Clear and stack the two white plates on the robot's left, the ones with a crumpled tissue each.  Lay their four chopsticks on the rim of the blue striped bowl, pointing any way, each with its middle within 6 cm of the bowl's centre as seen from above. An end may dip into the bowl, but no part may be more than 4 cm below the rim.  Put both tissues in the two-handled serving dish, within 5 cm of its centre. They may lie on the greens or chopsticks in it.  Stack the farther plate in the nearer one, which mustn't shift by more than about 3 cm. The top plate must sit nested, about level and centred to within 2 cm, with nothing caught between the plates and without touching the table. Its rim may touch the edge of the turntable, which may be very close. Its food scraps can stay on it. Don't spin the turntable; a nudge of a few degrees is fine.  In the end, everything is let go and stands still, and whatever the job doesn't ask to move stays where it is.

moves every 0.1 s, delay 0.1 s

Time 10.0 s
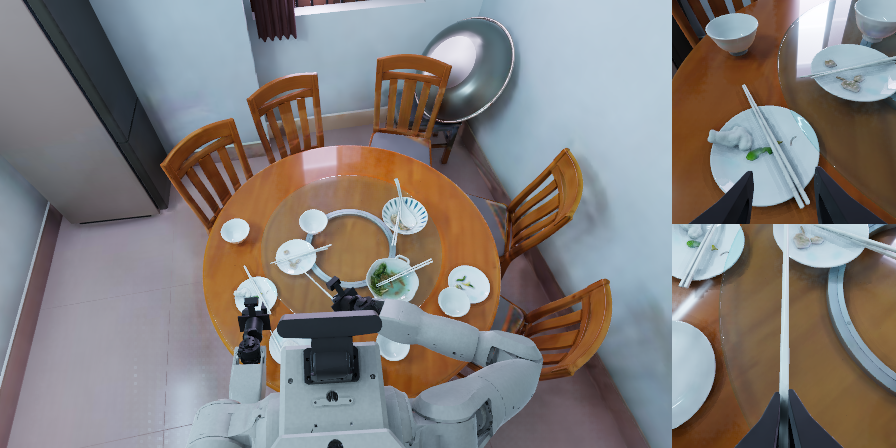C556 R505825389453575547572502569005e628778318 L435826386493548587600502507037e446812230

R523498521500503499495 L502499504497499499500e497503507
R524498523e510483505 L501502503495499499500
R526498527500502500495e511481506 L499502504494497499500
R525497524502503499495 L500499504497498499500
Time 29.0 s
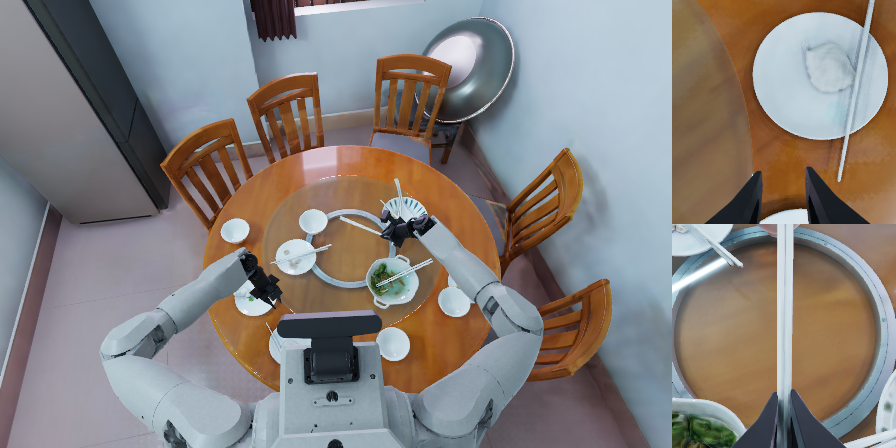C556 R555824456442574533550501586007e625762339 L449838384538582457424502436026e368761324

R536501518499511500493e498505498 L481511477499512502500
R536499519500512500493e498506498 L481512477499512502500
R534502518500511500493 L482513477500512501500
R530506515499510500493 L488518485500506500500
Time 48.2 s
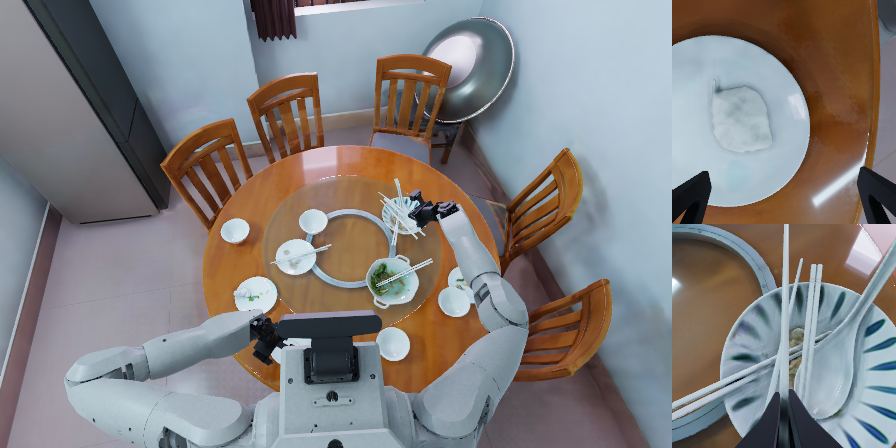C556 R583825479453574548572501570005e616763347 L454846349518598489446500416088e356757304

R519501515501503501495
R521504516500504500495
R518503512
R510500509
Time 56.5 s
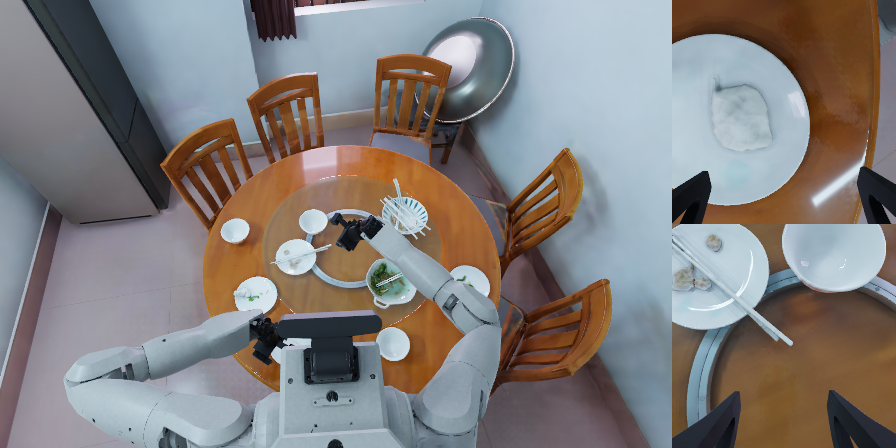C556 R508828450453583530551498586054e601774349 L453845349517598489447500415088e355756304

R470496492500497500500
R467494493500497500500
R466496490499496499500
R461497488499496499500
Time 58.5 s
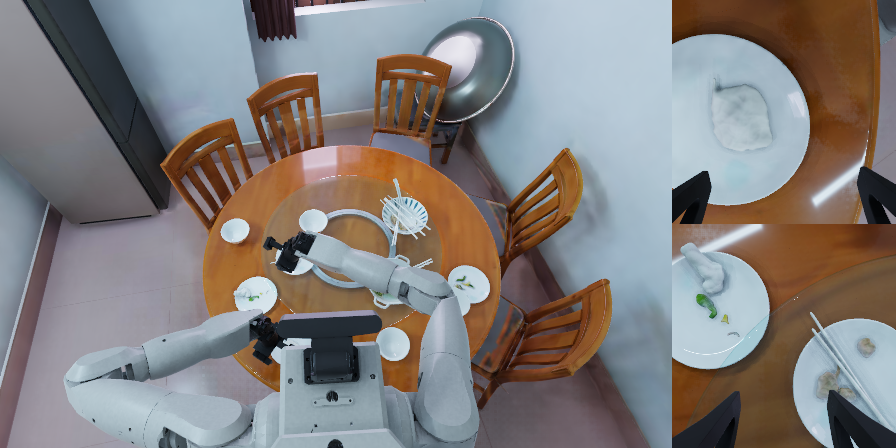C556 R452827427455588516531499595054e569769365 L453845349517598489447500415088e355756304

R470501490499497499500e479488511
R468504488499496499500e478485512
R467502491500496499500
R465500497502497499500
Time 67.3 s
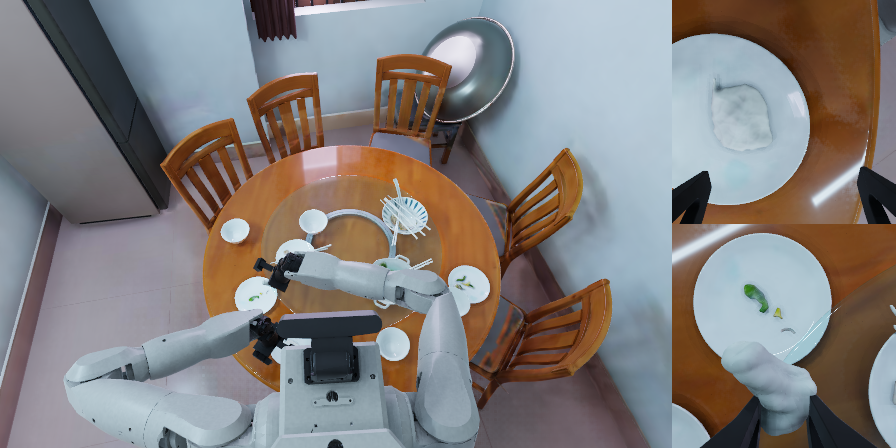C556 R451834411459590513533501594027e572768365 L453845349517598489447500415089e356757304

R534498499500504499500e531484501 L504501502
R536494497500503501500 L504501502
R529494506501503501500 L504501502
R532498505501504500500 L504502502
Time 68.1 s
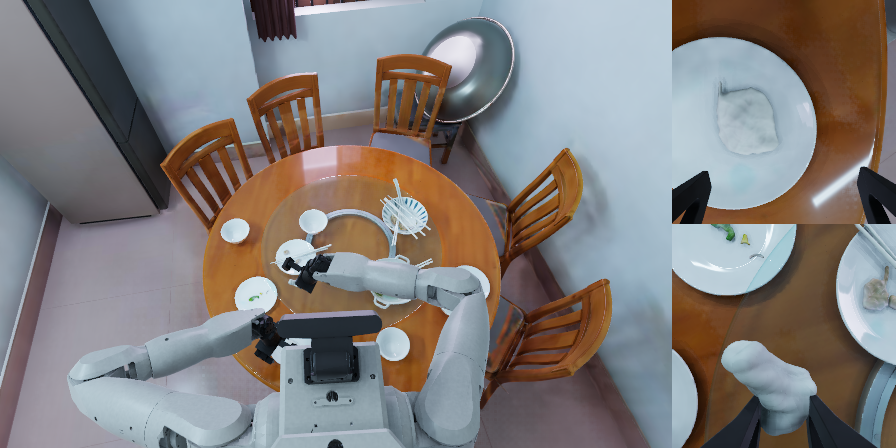C556 R476836409462591516542502591027e594761362 L455846350518598489447500415089e357758305

R532497502501504500500 L504502502
R536498497500504500500 L505502502
R531500500500503500500e523489492 L505501501
R531501501500503500500e523489491 L505502502
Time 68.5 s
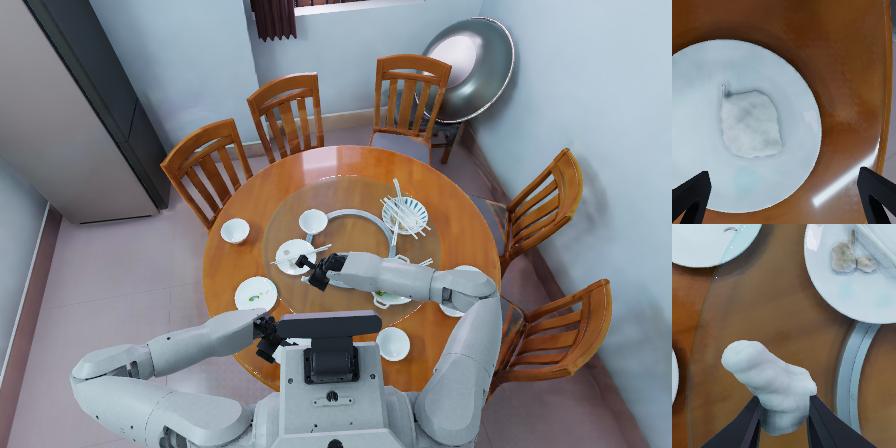C556 R488835411462591519546501589027e604759358 L456847351518598489447500415089e358759306

R533499500500504500500 L506503503
R535495499501504501500 L507504504
R530499500501504500500 L506503502
R531500501500504499500 L506503502
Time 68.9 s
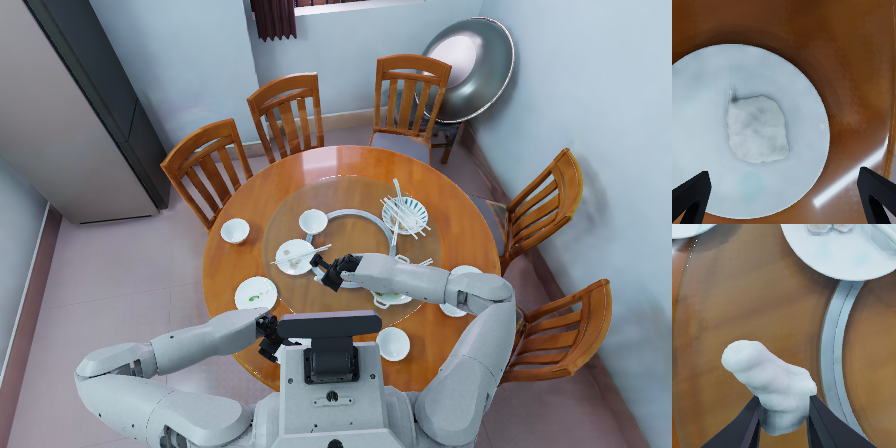C556 R500834411464591521551501586027e613756354 L458848352518598489447500415089e359760307

R532500498500503500500 L506503503
R535500496500503501500 L507503504
R531501500500504500500 L506502502
R532502500500504499500 L506503502
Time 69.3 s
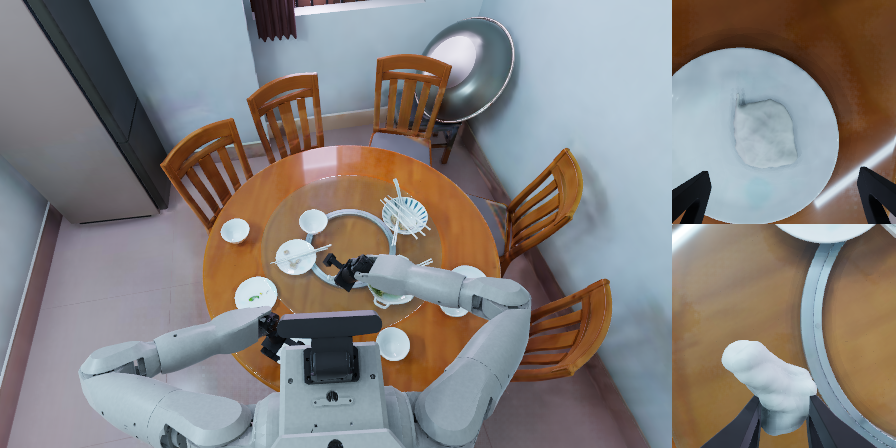C556 R512834411464591522554501584027e621753348 L460849353518598489447500415089e360762309

R532500498500504500500 L506504502
R536499497500504500500 L507504503
R531501499500503500500 L506502502
R531501499500503500500e517500480 L505503502
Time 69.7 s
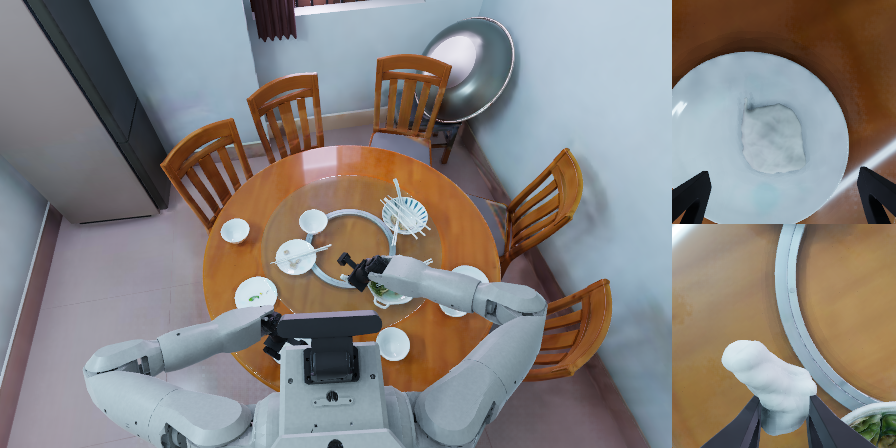C556 R524834411465591524558501581027e629751342 L462850354518598489447500415089e362763310

R532500498500504500500e517500478 L504504502
R537503495500504500500 L505505502
R531505495500503499500 L505503501
R531501499500504499500 L504503501
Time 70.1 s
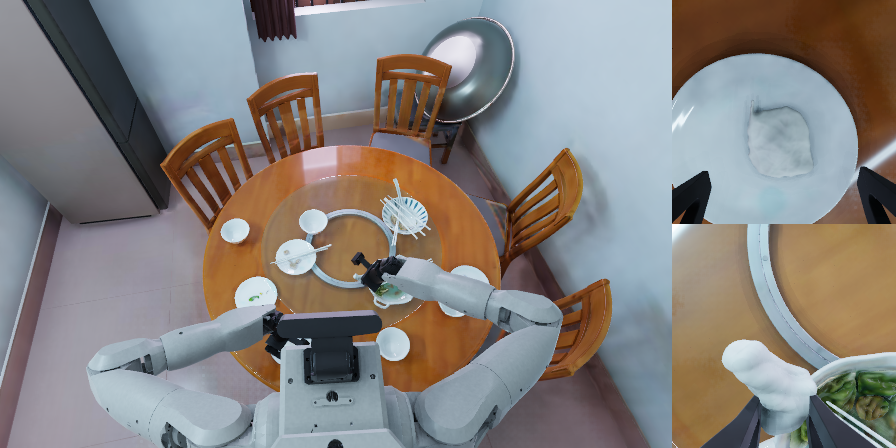C556 R536835411467591525562501578027e635749335 L463851355518598489447500415089e363764311

R531499498500504500500 L503504501
R535499497500504501500 L502505501
R531500498500503500500 L503504500
R531502498500503499500e511498481 L503504500
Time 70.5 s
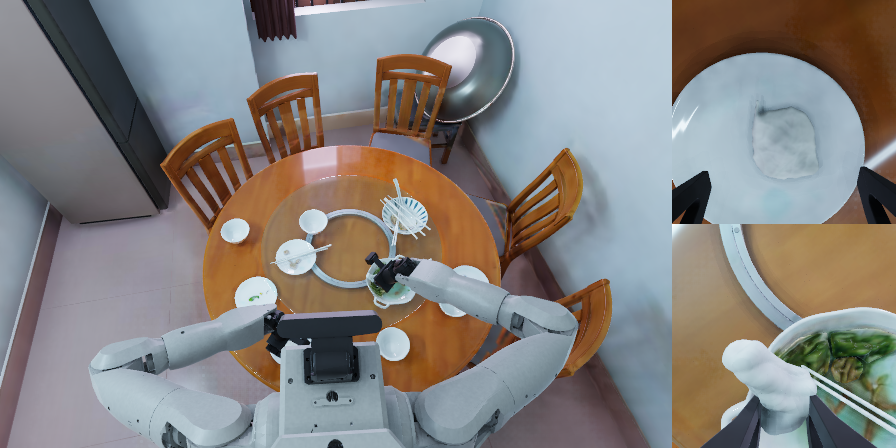C556 R548834410468591527566501575027e641747329 L463851356517598489447500415089e363764312

R528501498500503500500e510499482 L503505500
R528503496500503500500 L503505499
R527504496500503499500 L503504499
R521500500 L503504499
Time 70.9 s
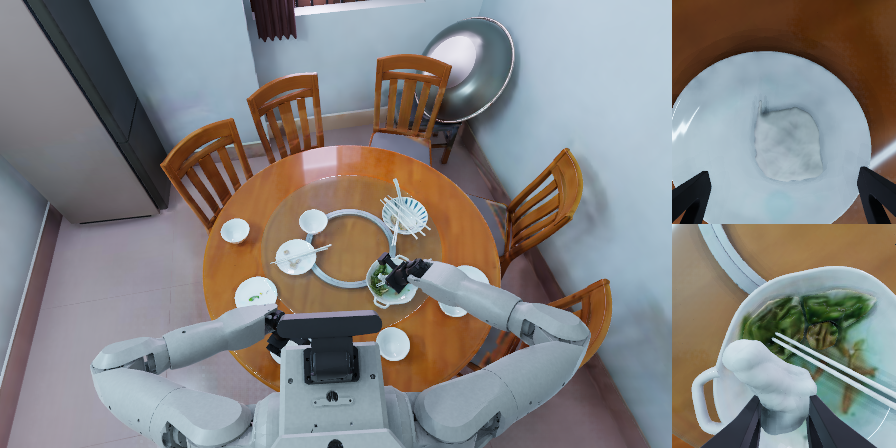C556 R557835410469591528568501573027e645745323 L463853357517598489447500415089e364765312

R510500500 L502503499
R506504500500501500500 L502503499
R505507500 L503503499
R506509499 L503504499
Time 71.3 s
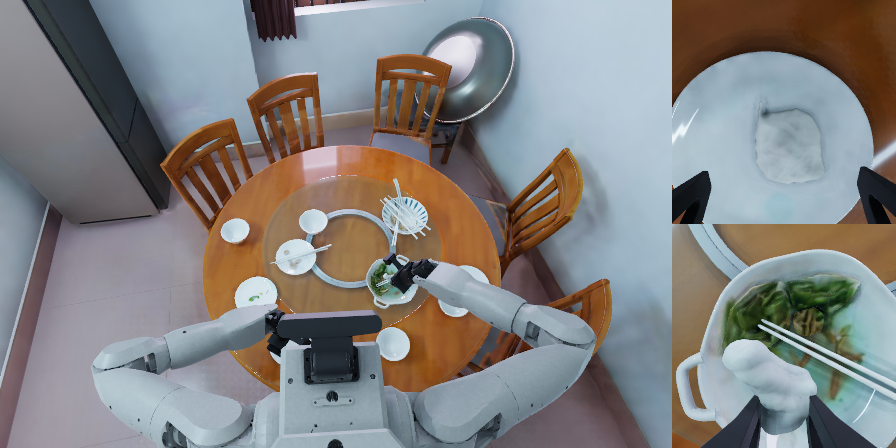C556 R560836410468590529569501573027e646745321 L463853357517598489447500415089e364765313

R506508499 L503504498
R505506500 L502504498
R505506501500501500500 L502504499
R505507500 L503503499
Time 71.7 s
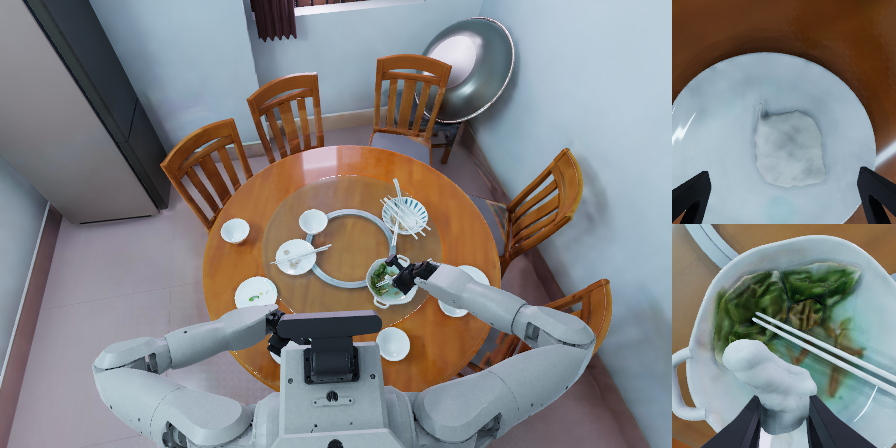C556 R562838410469591529569501572027e646745321 L464854357517598489448500415089e364766313

R503505500 L503502499
R502502500 L502502499
L502502499
L502502499
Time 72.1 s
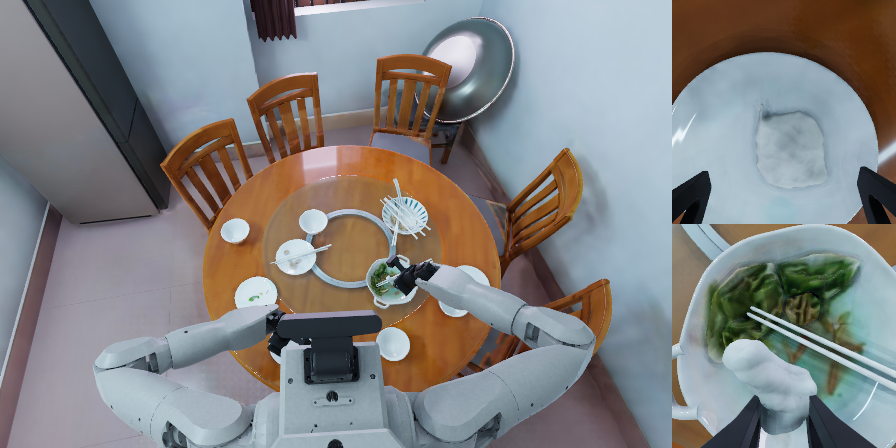C556 R563840409469591528569501572027e646745321 L464854357517598490448500415089e365766313

L502502498
L502501498
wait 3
L502509501500498500500
L502518501500496500500
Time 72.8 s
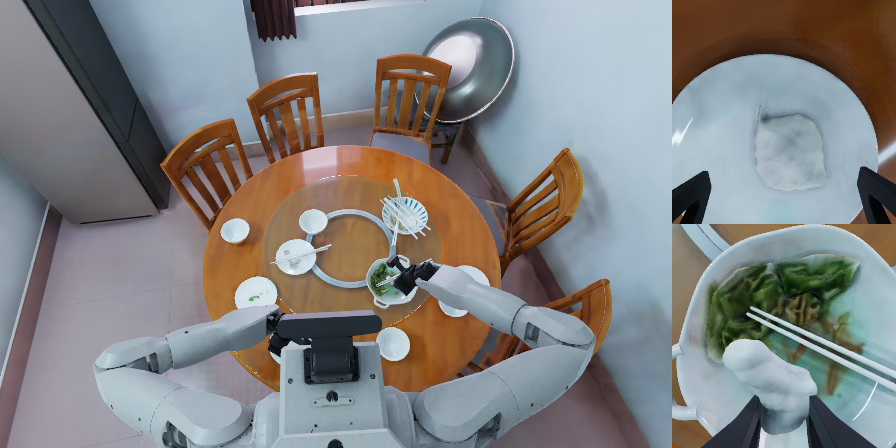C556 R563840410469591528569501572027e646745321 L464855357518598490448501415089e365767313

L502523501499497500500
L502521501
L505513506
L507507509
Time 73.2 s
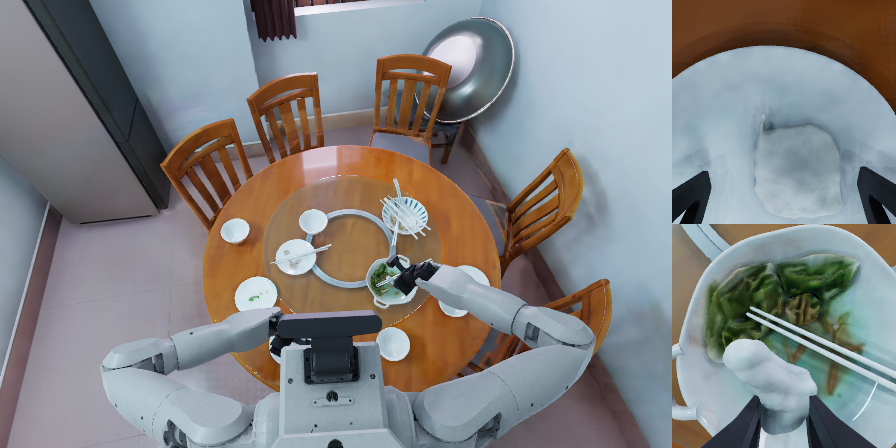C556 R563840410469591528569501572027e646745321 L465864358517598490450500413089e368770313

R504508503 L503504502
R508516506 L497504494
R507526505 L495504493
R500532500e492520502 L496506493
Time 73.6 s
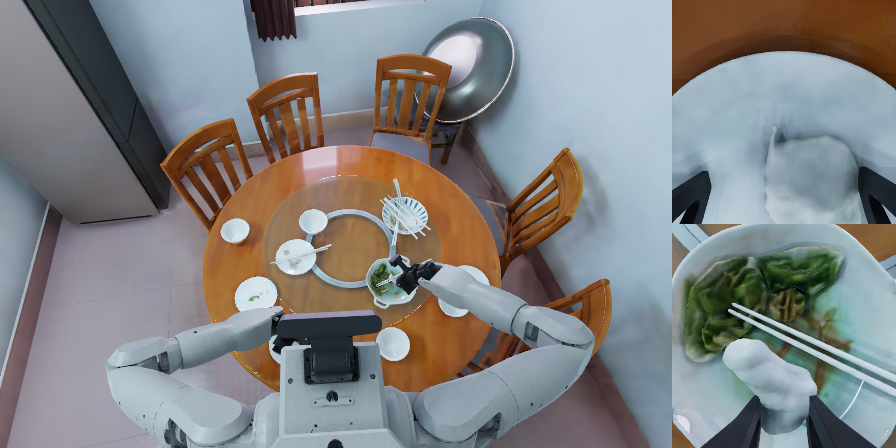C556 R567844413470590530570500571027e645747321 L466865359518598490450500413089e369771314

R495528498e492520501 L496507495
R495526495 L497508496
R497516495499500500514 L497508496500500500460
R497505498500500500513 L497507496500500500460
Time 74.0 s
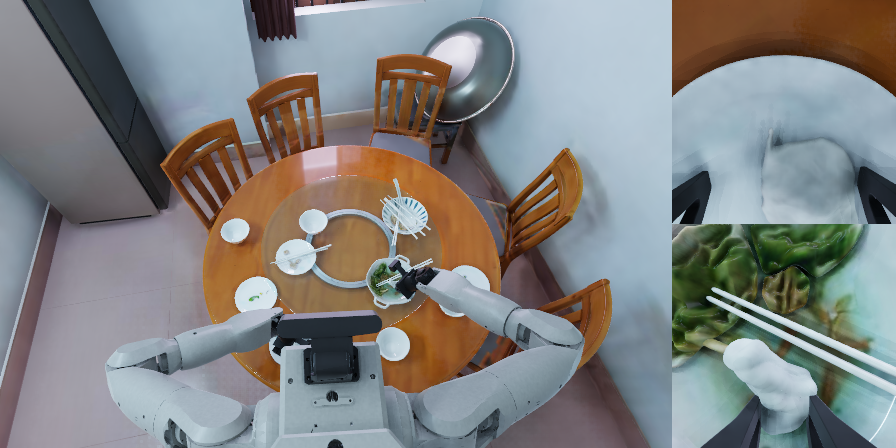C556 R567854411469591528570501572032e643752321 L466865358518598489450500414074e369772313

R497500500500500500507 L497507496500500500472e500504495
R500500500 L500500500500500500493
R500500500 L500500500
L499500502
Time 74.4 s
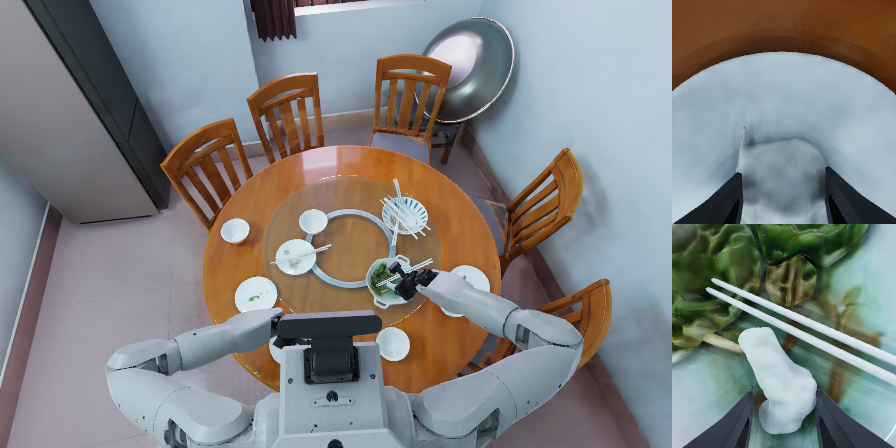C556 R567854411470591528570501571039e643752321 L466865358518598490449501414047e369772313

L498501501
L498500501
hold
R499493500 L499490501
R500486500 L500481500
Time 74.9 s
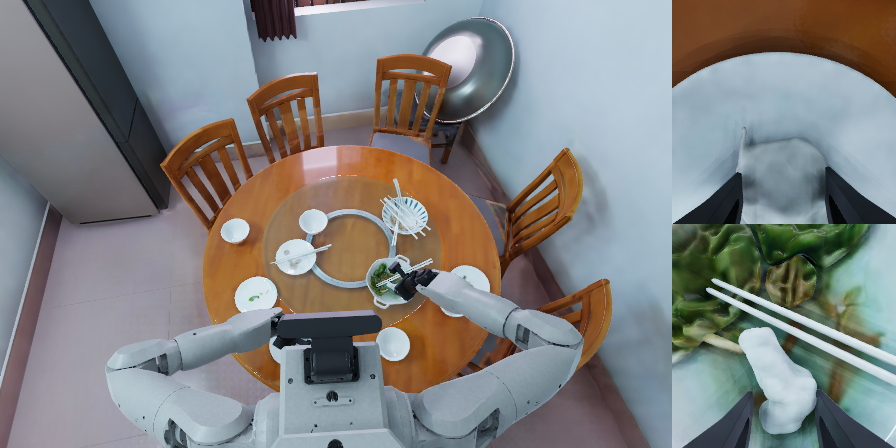C556 R567854411470591528570501572039e643752321 L466865358519598489449500414047e368771313

R500477501 L499472500
R501472501 L499466503
R501477501 L498478504
R501486500 L498492503
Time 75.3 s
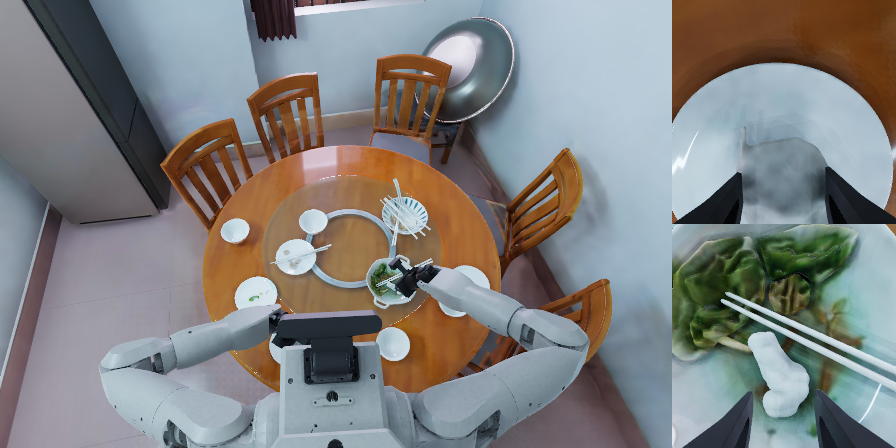C556 R566845411470591529570501572039e645749320 L467854358519598490449501414047e367769313

R501491499
R500492499
R501492499
R500492500
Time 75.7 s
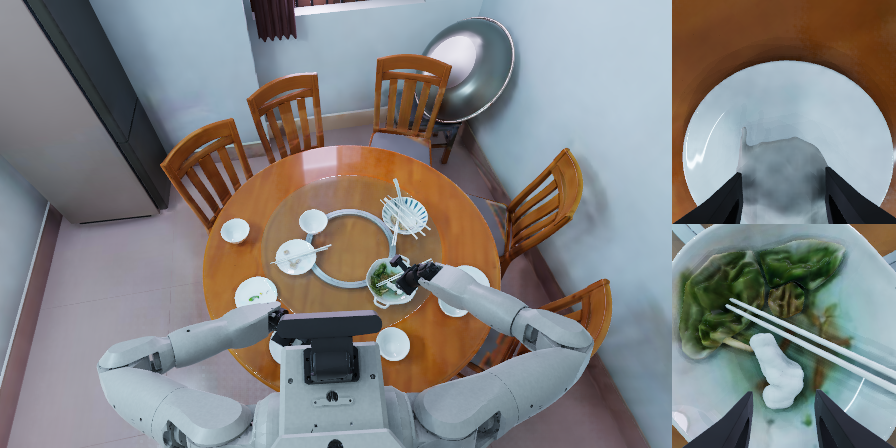C556 R567842411470591529570501572039e646748319 L467853359519598490449501414047e366768314

R500494499
R500496500
R500498500
R500499499
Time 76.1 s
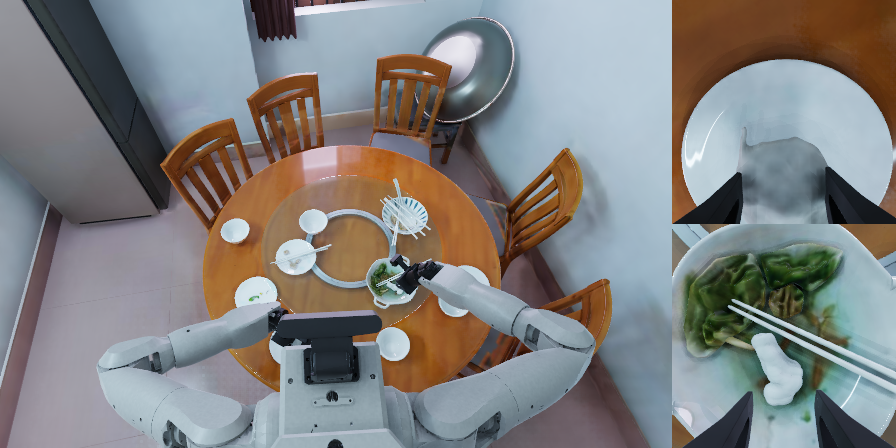C556 R567841411470591529570501572039e646747319 L467853359519598490449501414047e366768314

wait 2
R504491500 L509493505
R508483501 L517486510
R518474504502502500500 L530475520
R524470506503504500500 L542466528502502499500
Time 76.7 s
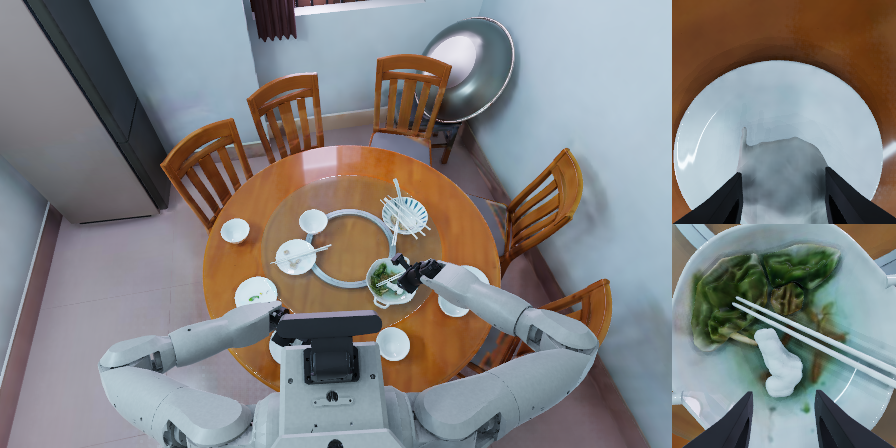C556 R570834412469590530571501571039e648744316 L471849361517598487450497414047e370768319

R526476503503506501500 L543467530503502498500
R524482502503506501500 L539474525503502498500
R521486502504506501500 L533481520
R513491501502504501500 L522489513
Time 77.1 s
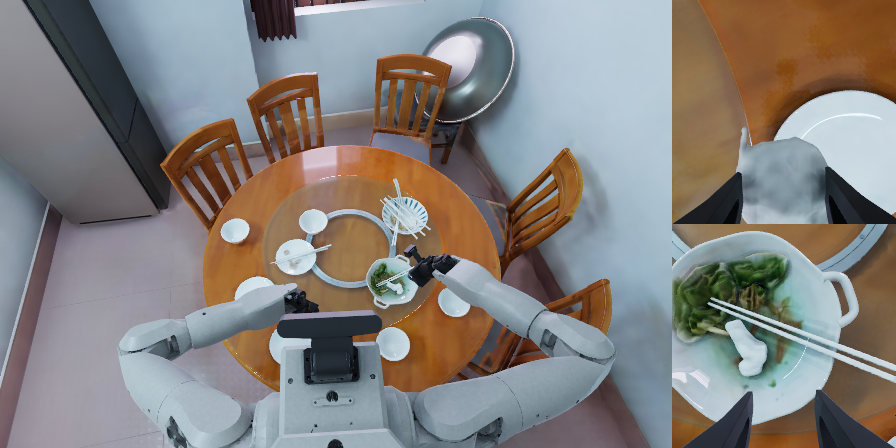C556 R578827414470589536576499565039e652740312 L483840371518598490449501414047e377769328

R514494501503505501500 L524490514
R517494502504507501500 L528489517
R520494501504508502500 L533487523500501499500e530508521
R516496500503505501500 L527487517e523507514
